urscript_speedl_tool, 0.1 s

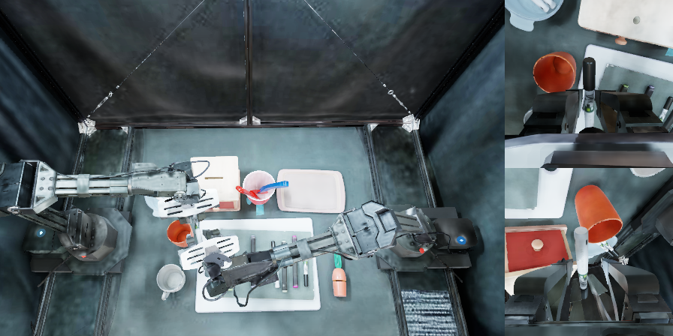R -152 904 220, -46 72 52, -88 -31 -35, 29. L -158 895 263, 1 100 1, 97 -1 24, 12. Camera 1061, 0 91 42, 100 0 0

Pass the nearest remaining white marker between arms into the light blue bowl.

speedl(in_tool([-0.001, -0.005, -0.070, 0.00, 0.00, 0.00]), a=5) # right
rq_move(134) # right
speedl(in_tool([0.033, -0.001, -0.014, 0.00, 0.00, 0.00]), a=5) # left
rq_move(255) # left
